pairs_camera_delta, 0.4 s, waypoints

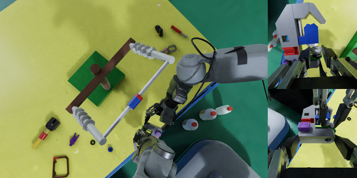R 79 157 818, -38 72 58, -91 -40 -10, 74. L 38 176 817, -6 -13 99, -91 -39 -11, 25. Camera 957, 0 -19 -98

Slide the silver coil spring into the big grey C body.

R: rotation rx=+0.0 ry=+0.0 rz=+0.1 grip=-42 | L: position x=+6 y=+2 z=+1 rotation rx=-0.1 ry=+0.3 rz=+0.2 grip=-25
